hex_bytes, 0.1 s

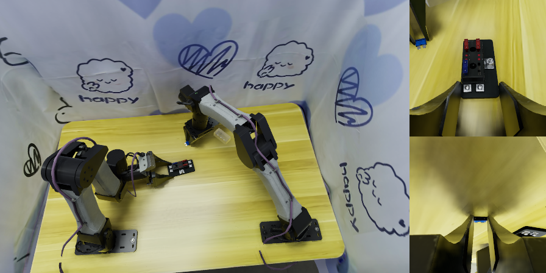R -66 858 443, -10 99 -6, 57 1 -82, 18. L -142 852 314, 96 15 24, 24 2 -97, 50. Camera 870, -1 88 47, 100 1 0

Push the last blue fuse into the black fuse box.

8067FE7FF800800800FFF800800800800800800E89
